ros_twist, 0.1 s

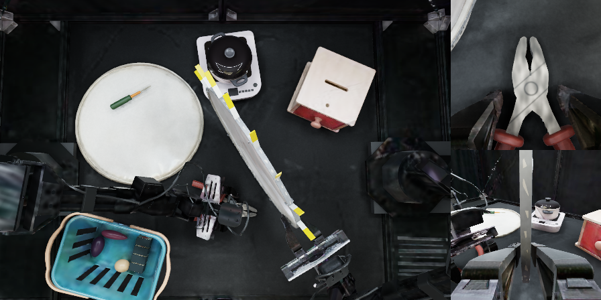R -85 -140 149, 84 52 -15, 53 -85 2, 10. L -79 -25 14, -13 -69 -72, -98 18 0, 51. Camera -2 8 857, 9 -2 -100, -1 -100 1

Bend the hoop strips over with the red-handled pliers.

right_twist: {linear: {x: 0.000, y: 0.000, z: 0.000}, angular: {x: 0.00, y: 0.00, z: 0.00}}
right_gripper: {position: 0.000}
left_twist: {linear: {x: -0.002, y: 0.003, z: -0.006}, angular: {x: 0.00, y: -0.02, z: -0.05}}
left_gripper: {position: 0.046}
